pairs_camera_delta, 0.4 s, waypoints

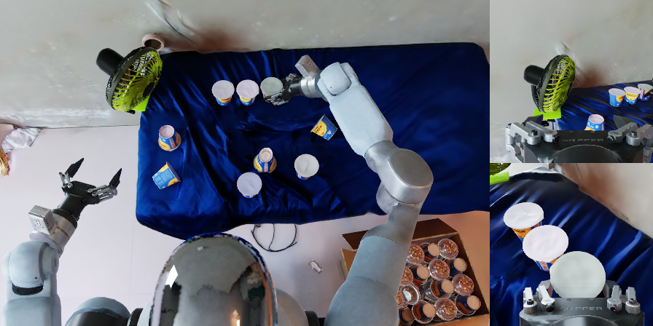R 84 -233 1331, -54 -5 84, 58 -75 33, 69. L -360 0 1037, 27 -71 65, 96 25 -13, 104. Camera 1159, 0 -41 -91

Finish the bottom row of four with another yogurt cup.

R: position x=+2 y=+1 z=+1 rotation rx=-0.3 ry=+0.0 rz=+0.1 grip=+13
